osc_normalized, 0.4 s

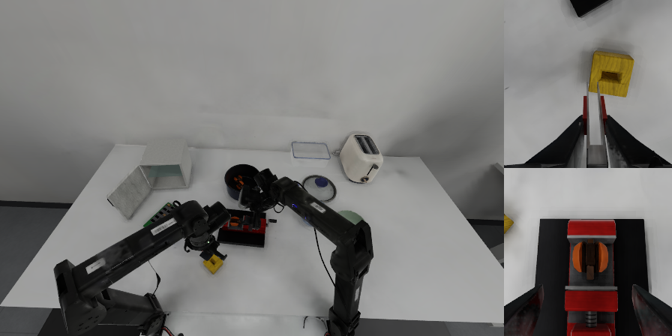R 327 22 117, 2 56 -83, 100 -6 -1, 68. L 178 149 140, 9 5 -99, -52 -85 -9, 17. Camera -80 8 824, 68 -1 -73, 3 -100 3

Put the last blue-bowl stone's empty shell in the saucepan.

[0.023, 0.130, -0.016, -0.056, -0.004, -0.012, -0.54, -0.015, -0.019, 0.008, -0.013, 0.078, -0.103, 0.70]
